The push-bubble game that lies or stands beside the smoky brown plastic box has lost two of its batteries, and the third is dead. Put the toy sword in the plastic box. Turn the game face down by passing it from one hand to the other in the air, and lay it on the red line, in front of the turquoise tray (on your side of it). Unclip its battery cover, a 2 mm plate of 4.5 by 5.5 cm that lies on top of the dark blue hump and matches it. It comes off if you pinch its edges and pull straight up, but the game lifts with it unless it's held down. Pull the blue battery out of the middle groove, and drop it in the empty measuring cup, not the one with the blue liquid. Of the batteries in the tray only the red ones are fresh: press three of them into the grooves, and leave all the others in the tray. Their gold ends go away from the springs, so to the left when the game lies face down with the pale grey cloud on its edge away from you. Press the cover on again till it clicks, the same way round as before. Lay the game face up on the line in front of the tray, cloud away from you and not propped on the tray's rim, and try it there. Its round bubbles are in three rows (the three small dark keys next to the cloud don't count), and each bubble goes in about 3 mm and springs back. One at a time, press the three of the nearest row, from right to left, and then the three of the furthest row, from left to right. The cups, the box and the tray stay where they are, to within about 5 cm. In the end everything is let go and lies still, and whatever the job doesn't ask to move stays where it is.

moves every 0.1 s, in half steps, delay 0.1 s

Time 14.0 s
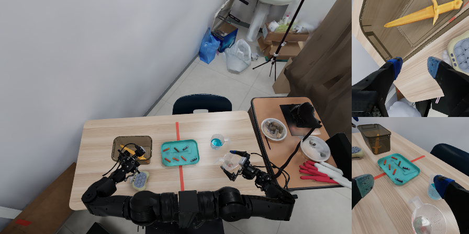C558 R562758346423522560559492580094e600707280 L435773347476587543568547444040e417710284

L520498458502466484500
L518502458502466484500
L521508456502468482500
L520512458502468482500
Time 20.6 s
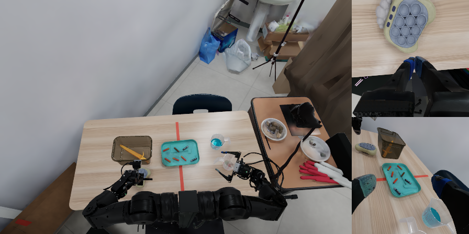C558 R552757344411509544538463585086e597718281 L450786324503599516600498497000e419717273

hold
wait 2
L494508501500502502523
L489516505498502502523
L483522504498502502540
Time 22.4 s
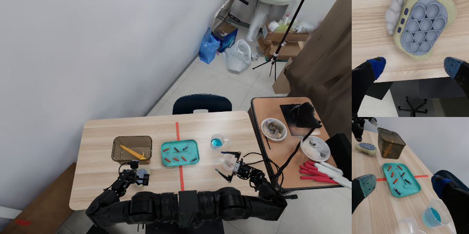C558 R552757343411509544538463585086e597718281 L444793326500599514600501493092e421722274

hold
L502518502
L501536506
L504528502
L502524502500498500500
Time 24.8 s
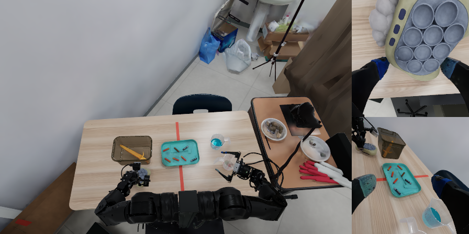C558 R552757343411509544538463585086e596719281 L445807328499599514600502494081e425729276

R471502493526482499484 L498466496500498500490
R464502494528480501490 L501442494504504500490
R470502497524482501500 L503428494506512501490
R476500498520486500500 L505434494506514499490
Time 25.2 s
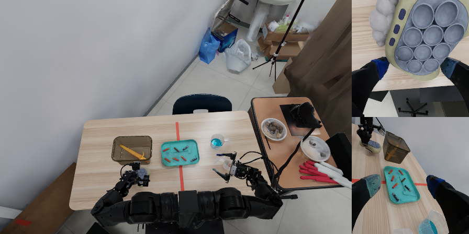C558 R546759342406503533527449581070e594724283 L445798326500599515599502490081e422724275

R472502497522484500500 L514440499508518497490
R465504492528480501500 L522440500510522497490
R459504492530478501500 L532446505513524495490
R461502492528478499500 L537456508513524493490
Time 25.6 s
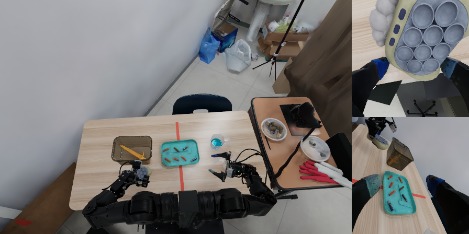C558 R539760340402498520516434573070e591728287 L448787326503598521597502477081e418715273

R462502494530478499500 L541468508517524490490
R460502494530478501500 L543472511522526484490
R456504493528478501500 L543478511522528484490
R457502491526478501500 L541480512524528484490
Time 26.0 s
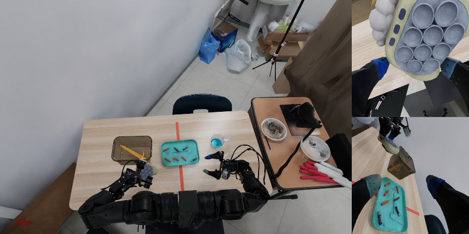C558 R531760338400496504505420560070e587732292 L456781327517593532592497460081e416710273

R445500492520484500500e489504525 L541484510524526484490
R432498493514490499500e492502519 L540488506520524486490
R448496493508494501500 L530492503513516489490
R476494498504496502500 L531490507515518488490
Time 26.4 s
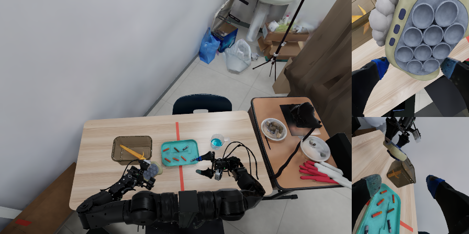C558 R520761337400496495501414551070e584733296 L462779329530586542584497446081e416708273

R496498500 L539488510520524484490
L543488511522526482490
L543488511522524482490
L543486511522524482490
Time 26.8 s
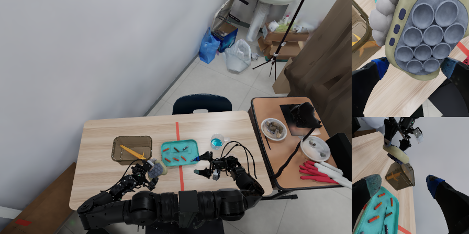C558 R520760337400496494500414551070e584733297 L470776331547575547572498431081e417710272

Re507490509 L543484515524526482490
Re507488509 L543482517524526482490
L545482517524524482490
L545484515524524482490e519544496
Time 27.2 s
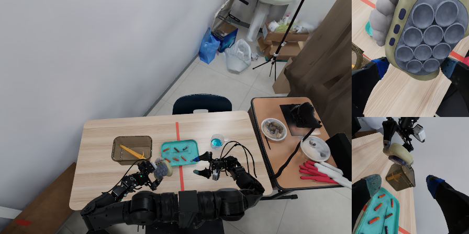C558 R519761337400496494500414551070e584733297 L478774332563561547557503418081e419716271

L545484515524524480490
L543482517524524480490
L540478520524524480490
L543480515522526480490
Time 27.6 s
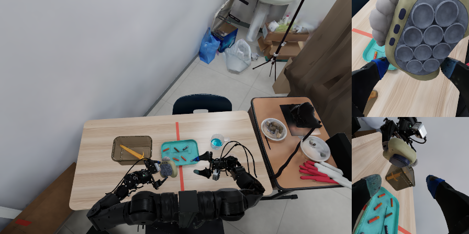C558 R520760337400496494500414551070e585732298 L486771334578545542541512410081e422724273

L543482515522524480490
Re505490509 L535484514520520482490e511518533
Re507488511 L527486511518516484490e505508533
L519490508517514488490
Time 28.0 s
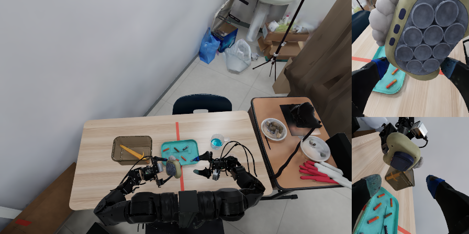C558 R520760337400496494500414551070e585732298 L493769335589531533528521406081e426730277

L519490508517512488490
L521486510520514484490
L521486512520514484490
L519488512520512484490e510508535
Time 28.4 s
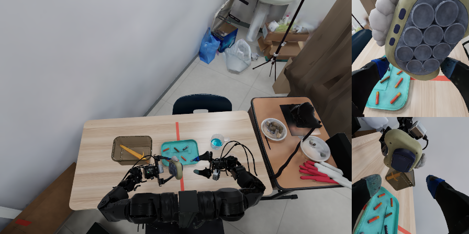C558 R520760337400496494500414551070e585731299 L496769337594519527520532407081e428732282

L521486510520514484490e510506537
L519490506520516486490
L519488508520514486490
L519488508520514486490
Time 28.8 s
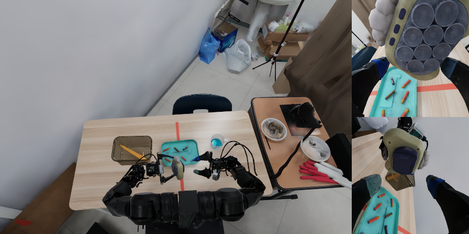C558 R520760337400496494500414551070e585731299 L500768337598508518513543410080e431735289

Re505490509 L521486510520514484490
Re505490509 L519488510518512486490
L515490508515510490490
L511490507511508491490
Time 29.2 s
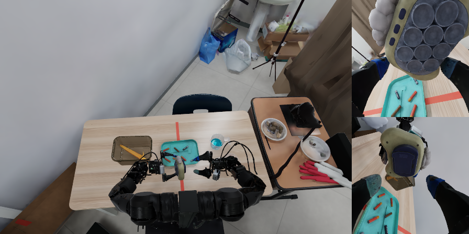C558 R520760337400496494500414551070e586730300 L503767339600498509509552415080e436737294

L514488505511508491490
L514488505513510491490
L514488505511510491490
L507492507507504495490
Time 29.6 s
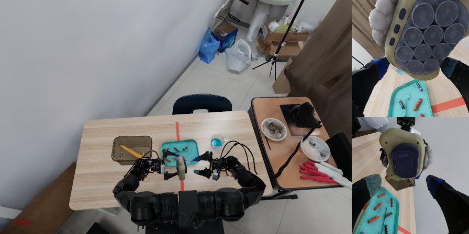C558 R520760337400497494500414551070e586730300 L506766339600493502505558419080e439738297

L504494504
L500494502
L500494502
L500494500
L500494500
L500496502
L500496502
hold
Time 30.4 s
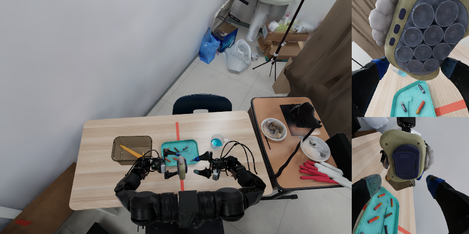C558 R520760337400496494500414551070e586730300 L506765340600493502506559419080e440738298

hold
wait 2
R482498500501504506500
R470496499503508512500
R466494494503508514500
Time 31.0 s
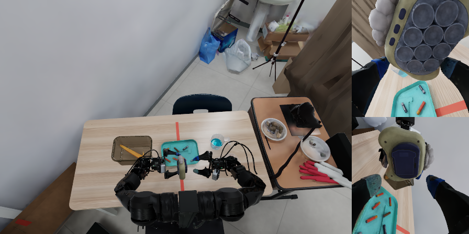C558 R517760338400494497504413549070e585730300 L506765340600492502506559419080e440738298

R471496493501504510500
R476494498501504506500
R478494500501504506500
R480496498501502506500
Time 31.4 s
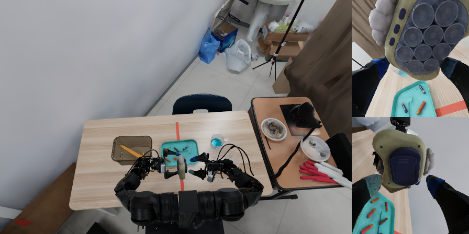C558 R513760337401489500509413548070e584732299 L506765340600492502506559419080e440738298

R482496498
R482498498
R482498496500498500500
R486500497500498500460
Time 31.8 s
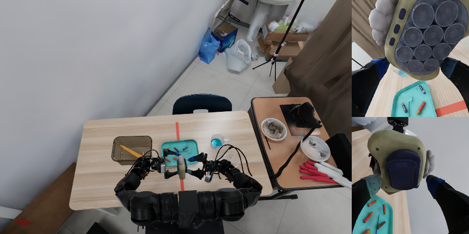C558 R510759337401488501511413547070e583733299 L506765340600492502506559419080e440738298

R492500497500498500460
R496500498500498500460
R496500498500498502460
R496500498500500502460
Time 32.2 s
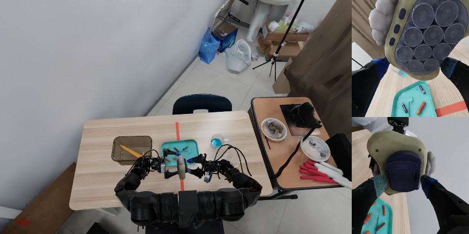C558 R510759337401488501511413547052e583733299 L506765340600492502506559419080e440738299

R496500498500500502460
hold
hold
hold
hold
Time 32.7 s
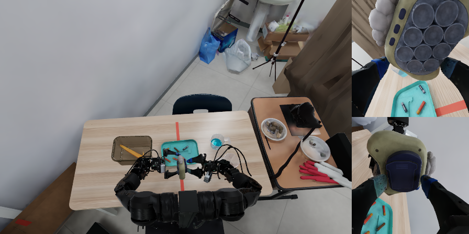C558 R510759337401488501511413547052e583733299 L506765340600492502506559419080e440738298

R498500498500498500514
R498500498498498500512
R498498500500500500510
L502496500
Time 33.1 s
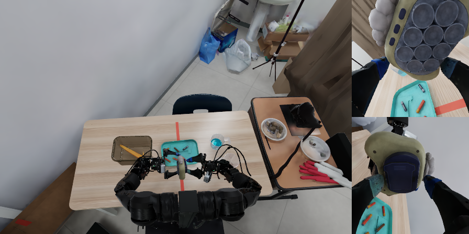C558 R509759337401487501511413547063e583733299 L506766340600493502505559419081e440738298

L502496500
L502496500
R500500500499496494500
R498502500497492488500
R496502498497490486500
R494502499497490486500
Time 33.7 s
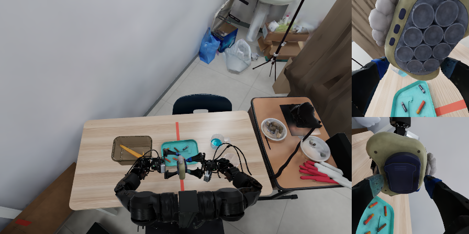C558 R509759337400493497504413549063e583732300 L506765340600493502506559419080e440738298

R496502498499494492460
R498502498500498498460
R500500500500500500460
R500502500500500500460
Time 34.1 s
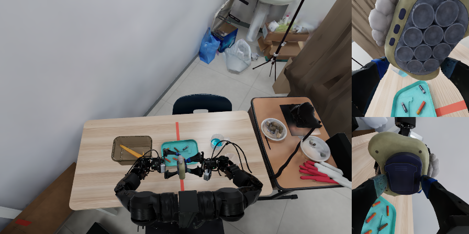C558 R508759337400497494500413549052e584731301 L506765340600492502506559419080e440738298

R500502500500500500460
hold
hold
hold
